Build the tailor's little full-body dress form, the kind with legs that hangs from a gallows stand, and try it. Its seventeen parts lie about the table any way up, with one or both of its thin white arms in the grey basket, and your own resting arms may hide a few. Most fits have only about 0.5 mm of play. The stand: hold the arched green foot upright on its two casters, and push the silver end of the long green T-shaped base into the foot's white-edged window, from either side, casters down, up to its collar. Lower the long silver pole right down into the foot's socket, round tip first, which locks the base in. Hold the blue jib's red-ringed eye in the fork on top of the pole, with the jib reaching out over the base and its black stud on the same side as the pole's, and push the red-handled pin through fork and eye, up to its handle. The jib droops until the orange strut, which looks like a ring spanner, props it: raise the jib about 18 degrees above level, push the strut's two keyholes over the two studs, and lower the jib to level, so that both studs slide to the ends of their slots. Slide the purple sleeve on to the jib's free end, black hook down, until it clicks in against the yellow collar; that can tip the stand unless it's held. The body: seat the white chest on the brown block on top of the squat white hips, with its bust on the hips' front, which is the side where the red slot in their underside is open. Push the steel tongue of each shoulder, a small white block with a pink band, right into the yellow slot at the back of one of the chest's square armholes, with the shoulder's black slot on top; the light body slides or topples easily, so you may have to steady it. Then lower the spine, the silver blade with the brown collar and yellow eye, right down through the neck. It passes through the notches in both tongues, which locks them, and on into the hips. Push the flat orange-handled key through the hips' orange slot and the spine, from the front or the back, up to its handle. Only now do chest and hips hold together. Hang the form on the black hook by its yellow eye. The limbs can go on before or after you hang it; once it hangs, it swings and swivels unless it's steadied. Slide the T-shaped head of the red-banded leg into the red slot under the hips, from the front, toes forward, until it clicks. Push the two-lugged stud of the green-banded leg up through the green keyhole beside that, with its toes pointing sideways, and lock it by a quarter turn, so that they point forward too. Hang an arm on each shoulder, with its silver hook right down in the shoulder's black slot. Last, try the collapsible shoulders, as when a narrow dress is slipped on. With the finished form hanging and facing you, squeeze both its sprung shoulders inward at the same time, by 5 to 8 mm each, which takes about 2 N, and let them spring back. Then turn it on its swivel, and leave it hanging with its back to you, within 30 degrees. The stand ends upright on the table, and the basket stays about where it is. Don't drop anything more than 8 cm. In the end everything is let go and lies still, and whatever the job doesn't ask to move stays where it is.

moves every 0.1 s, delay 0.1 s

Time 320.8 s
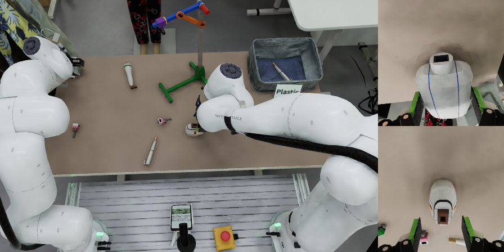C564 R505754381471596502513506401062e594640299 L367765466504589545400501508068e395660335

R473454510514477506500 L507479497499508503490
R472448508516477506500 L518488493499519506490
R473448507516477505500 L526491491499529508490
R475447505517477504500 L532490489500533508490
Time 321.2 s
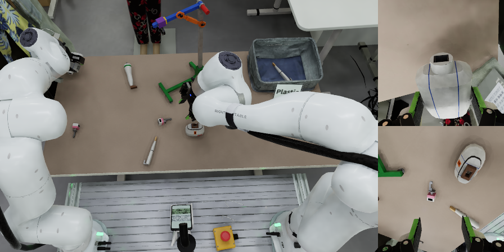C564 R492732384460591511544530415062e598639296 L375758464509590542407493536068e395657330

R476447504518477504500 L531489488500535509490
R478448500518478503500 L531489487501535509490
R479449499518479503500 L532489487502535508490
R482456498515483502500 L531490486504535507490
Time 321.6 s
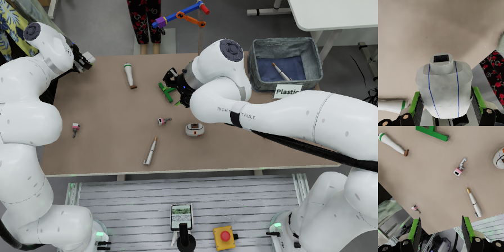C564 R483712385451585519564550442062e601639293 L389754461517591537436482574068e395654326

R486463497513486501500 L530489485504536507490
R491475497510489500500 L530488483505536507490
R494480497508492500500 L530487483505535506490
R498491499504497500500 L529488482506535505490
